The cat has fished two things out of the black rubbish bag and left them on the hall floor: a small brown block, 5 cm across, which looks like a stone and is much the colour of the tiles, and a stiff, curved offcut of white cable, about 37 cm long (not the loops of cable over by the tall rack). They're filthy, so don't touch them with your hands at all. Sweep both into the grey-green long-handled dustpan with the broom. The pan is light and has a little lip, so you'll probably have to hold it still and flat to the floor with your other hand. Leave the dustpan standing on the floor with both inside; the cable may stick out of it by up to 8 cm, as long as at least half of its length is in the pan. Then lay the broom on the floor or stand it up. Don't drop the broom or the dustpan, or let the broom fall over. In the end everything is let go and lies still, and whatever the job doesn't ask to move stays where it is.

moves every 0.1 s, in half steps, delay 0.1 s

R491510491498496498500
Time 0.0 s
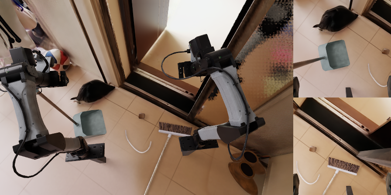C562 R547652367495587549599500510098 L390653356495588548599500511098

R485520481495490495500
R468548460490480488500
R457564442488472484500
R447584425485462479500
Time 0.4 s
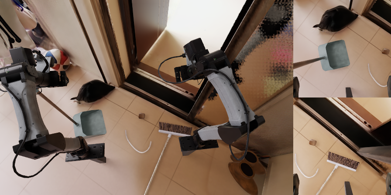C562 R542658363494590543598498519098 L390653356495588548599500511098

R444594418486458475500
R447606416486454471500
R449612417486454471500
R452614417489456470500
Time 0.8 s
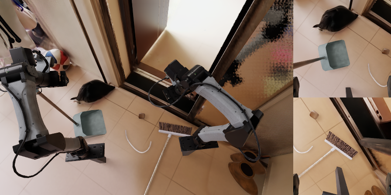C562 R532676348497595530587488548098 L390653356495588548599500511098

R454614418489456470500
R456618418489456468500
R459624416489456468500
R459622412491454468500
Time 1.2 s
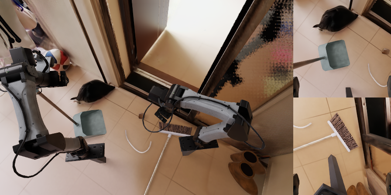C562 R522696332505598521566480573098 L390653356495588548599500511098

R462620411491454468500
R462620407491452468500
R463620405491452470500
R461618401488452474500
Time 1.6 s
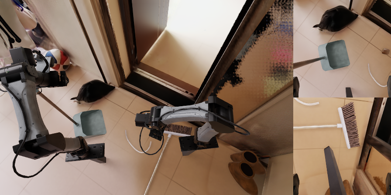C562 R514717316517597519536476590098 L390653356495588548599500511098

R462616399488450476500
R460614396487448478460
R452610395487446482460
R446608392486446488477
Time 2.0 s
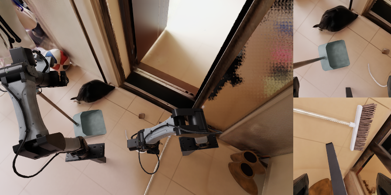C562 R508738300526595520506478597068 L390653356495588548599500511098

R449610391484444487494
R457612390483444489500
R459614390483442491500
R465616389485440492500
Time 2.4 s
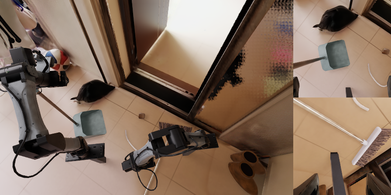C562 R501758282526594521475485596054 L390653356495588548599500511098

R469618388485438492500
R476620387485438494500
R482620388485436495500
R488618387484434497500
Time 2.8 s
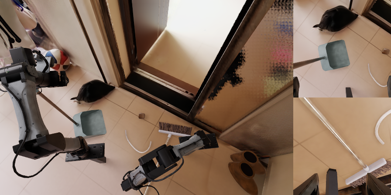C562 R496778264522595523445492583054 L390653356495588548599500511098

R492618385484432497500
R497614394486434498500
R499610403486438498500
R503598432490452498500
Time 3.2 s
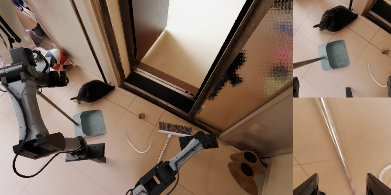C562 R495800244513597522418498557054 L390653356495588548599500511098

R501588456492466499500
R502566478496482499500
R500552490496490499500
R499530492498494500500
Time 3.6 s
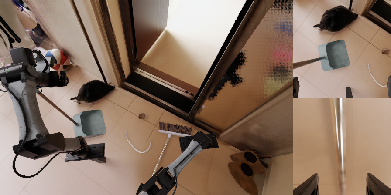C562 R495812240511597522411500546054 L390653356495588548599500511098

R499516492
R499508492
R501506492
R503508494
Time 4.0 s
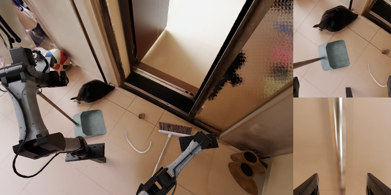C562 R494814239511597521411500545054 L390653356495588548599500511098

R503508494
R503506496
R504504499
hold
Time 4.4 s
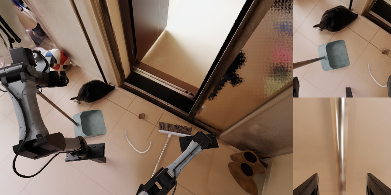C562 R495814239511597521410500544054 L390653356495588548599500511098

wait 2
R500508498
R500514500
R502512500
R502514502
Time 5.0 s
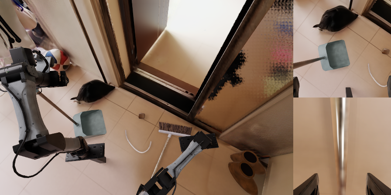C562 R495816239511597521410500544054 L390653356495588548599500511098

R500514500498500502500
R500510498
R502512502
R503514505
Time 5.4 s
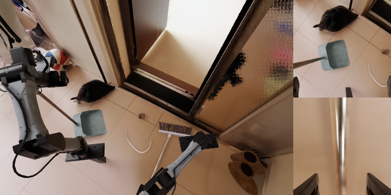C562 R495818238510597520410500544054 L390653356495588548599500511098

R504514503
R502514502
R498514500
R498510498
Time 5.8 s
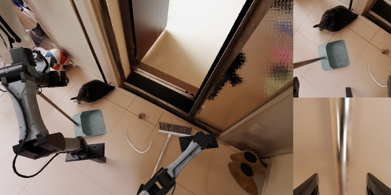C562 R495820239510597520410500544054 L390653356495588548599500511098

R500510500
R502512500
R502514500
R504516503
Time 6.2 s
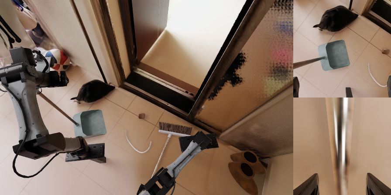C562 R494822238509598519410500544054 L390653356495588548599500511098

R503516505
R503516505
R503516505
R503514505
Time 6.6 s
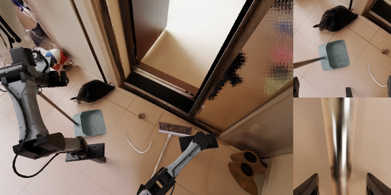C562 R494825238509598519410500544054 L390653356495588548599500511098

R503518505
R500500500500500500500
hold
hold
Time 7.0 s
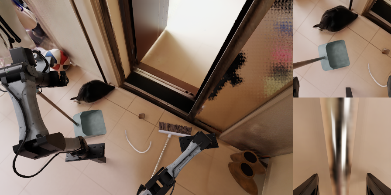C562 R494826238510597520410500543054 L390653356495588548599500511098

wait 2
R502498502
R502498502500500500460
R502498502500500500460
R503498505502500498468
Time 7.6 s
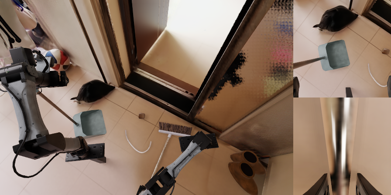C562 R494826237509598519410500543024 L390653356495588548599500511098

R505498507502500498484
R503498505502500498486
R505498505502500498486
R503498505502500498486
R503500505
R503500505
R504500503
R504500503
R502500502
hold
R502486502498500500490
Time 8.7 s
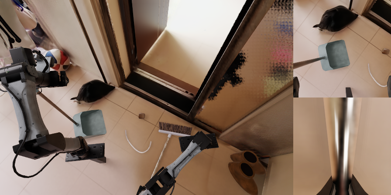C562 R494825237510598519410500543014 L390653356495588548599500511098

R498474502494500501490
R491444503488502502490
R476416496483504505490
R455374491472506508490
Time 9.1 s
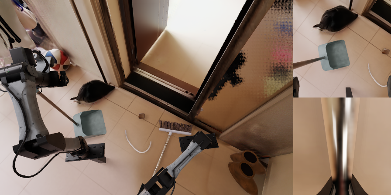C562 R498824241511598519409502542014 L390653356495588548599500511098

R433344489466508513490
R427326498461510514490
R428320507459510516490
R436322518459510516490
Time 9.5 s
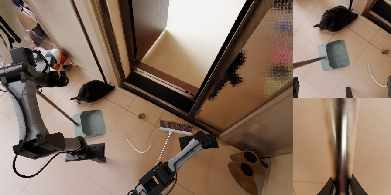C562 R494800244509600502411507546014 L390653356495588548599500511098

R439326527459510516490
R445330538459510516490
R448332546459508518490
R454336558459508518490
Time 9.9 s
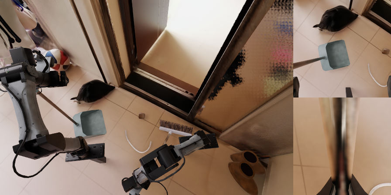C562 R489778251505599485414512549014 L390653356495588548599500511098

R457338564458508520490
R464342571458508522490
R470344574458506522490
R477350581458506522490
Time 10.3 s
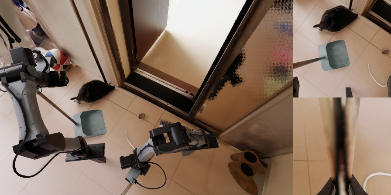C562 R486755265497594466416516552014 L390653356495588548599500511098

R482354588458506524490
R491362596460506524490
R498368601460504524490
R503378606461506526490
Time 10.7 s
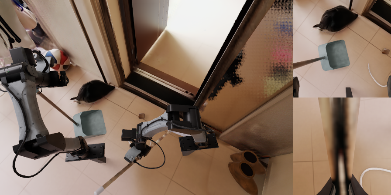C562 R485735282489586449419522554014 L390653356495588548599500511098

R498380613461508530490
R491382622464510535490
R490384626465512539490
R489398634471516540490
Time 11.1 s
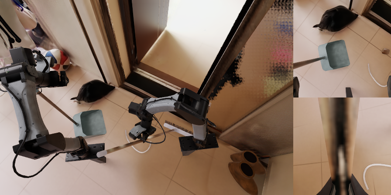C562 R491717305480571433423531556014 L390653356495588548599500511098

R487414644475518541490
R480430653484526536490
R473438656491534533490
R458446651498544528490 L492504497504498501461
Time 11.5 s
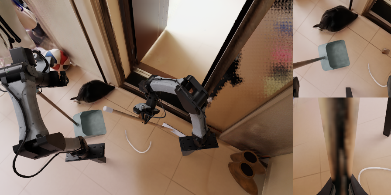C562 R491707329461558428429531564014 L390653356495588548599500511098

R448452646500550522490 L485506494508494499461
R448456637497556516490 L469512481520490501482
R450458636492560511490 L458514471530486503500
R458452637488564510490 L458520459541488509500
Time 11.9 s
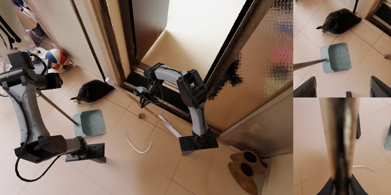C562 R486705351441557443446524581014 L384656354489583554598500519060

R466440638486564514490 L460526459547490512500
R480426635485564518490 L468534460548494514500
R491418632485562520490 L475538466550496516500
R511406623484562522490 L476550472550498518500
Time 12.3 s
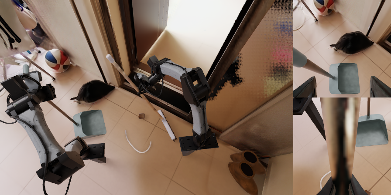C562 R483702370425555463470522593014 L375660348475565572595503531060

R524394615484560526490 L474560474550500516500
R541386598483556528490 L470580473544498513500
R552382579483552528490 L472592471539498508500
R553394559483546528490 L478596474530500501500
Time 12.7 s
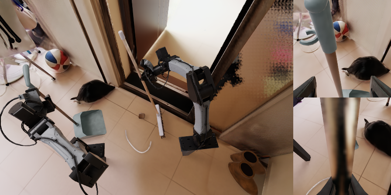C562 R488694392412546492501519598014 L364673341458533584590507542060

R552406545485540528490 L483588477525500496500
R546422530486532526490 L490566498519502493500
R541432521486526524490 L491548517513504492500
R530436513489518520490 L494530525506504491500
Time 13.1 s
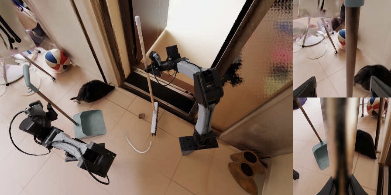C562 R494690400408539508518522596014 L360683339454523586589505546060

R523436508493512519490 L496524524502502490500
R514436500497506518490 L498512514
R509434497500504514490 L497506504
R505432495502500514490 L500506500
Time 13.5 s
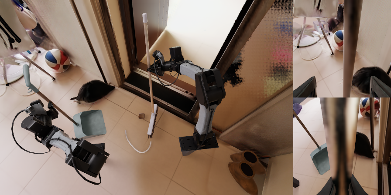C562 R497691402408536513524527593014 L359686342457523587590501544060

R505432497504500513490
R505434497504500513490
R505434497504500513490
R503442494504498511490
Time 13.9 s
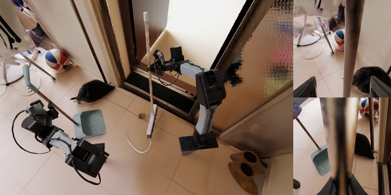C562 R498688402407535514524527593014 L359687342456523587589500545060

R501462494501498508490
R498486498
hold
hold
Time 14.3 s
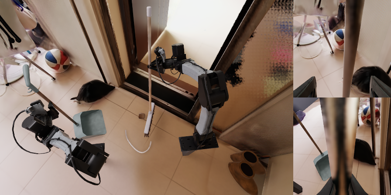C562 R498682401406531514523527593014 L359687342456523587589500545060

R499502504
R501502504
R499502504
R499502504
R499502504
R499502504
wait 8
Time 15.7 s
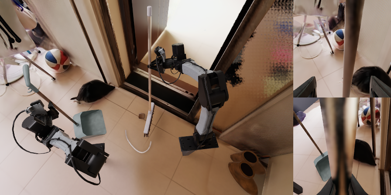C562 R498681401406530514522527594014 L359687342456523587589500545060

R500504502
R500504500
R500504500
R500504500
R500504500
R500504500 L501502506
L502502512
L502506525
L499514534
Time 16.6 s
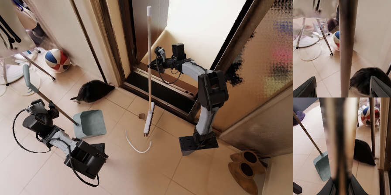C562 R498682401406530514523527594014 L360686344457522588590501543060

L487520541499496494500
L475524541497494493500
L472524536497492493500
L473512532497492495500
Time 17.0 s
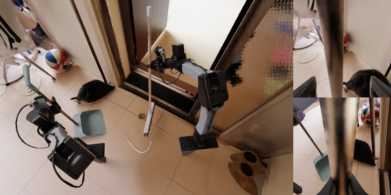C562 R498682401406530514523527594014 L359690351459523588591500542060

L476496523500494500500
L477484519502494502500
L480474513505496505476
L482472511505496505476
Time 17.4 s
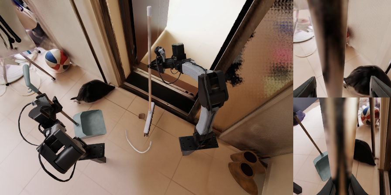C562 R498682401406530514523527594014 L358694354459527587590499543053

L485474508503498505489
L487474508
L487474508
L487474508
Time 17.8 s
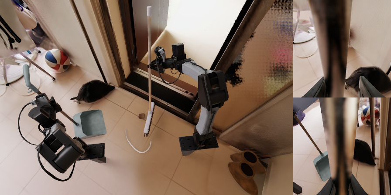C562 R498682401406530514523527594014 L357693355458526587590499544036

L491482507
L496494501
L498500500500498500464
L498500500500500500464
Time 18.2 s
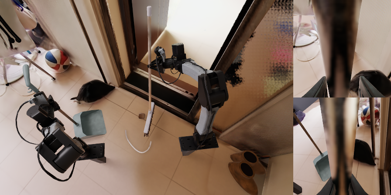C562 R498682401406530514523527594014 L356691355457524587590500545026

L500500500500500498484
L502500502500502498484
L502500502500502498484
L502474500
L502450500
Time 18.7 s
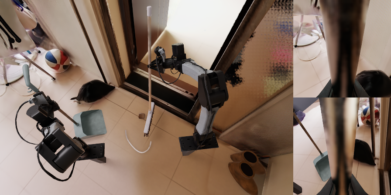C562 R498682401406530514523527594014 L355691355456525586589501545016

R498506500 L515428508504504501490
R496512499 L523412520509508506490
R492528501500498498490 L559416552513518508490
R488538500501498496490 L589420577517528511490
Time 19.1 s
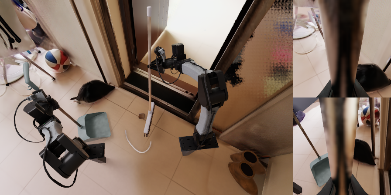C562 R498682402406530514523527594014 L359688357461532586591498542016

R484550499499498494490 L613446589515534508490
R482554497501498494490 L618470588512534504490
R479552495501496494490 L618484588508534501490
R481550491501496494490 L618490588506532501490
